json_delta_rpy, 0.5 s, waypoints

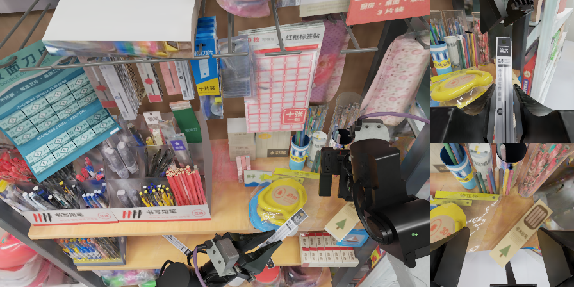R 271 -179 436, 85 -2 -53, -1 -100 2, 87. L 144 -17 392, 51 -79 34, -84 -54 1, 21. Camera -128 10 1065, 61 13 -78, 8 -99 -10

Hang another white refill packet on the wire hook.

{"right": {"position": {"x": -82.7, "y": 34.8, "z": -49.7}, "rotation": {"roll": 1.4, "pitch": -2.4, "yaw": 9.1}}, "left": {"position": {"x": 30.4, "y": 87.4, "z": 125.0}, "rotation": {"roll": -4.1, "pitch": -11.0, "yaw": 16.1}, "grip": 0.12}}
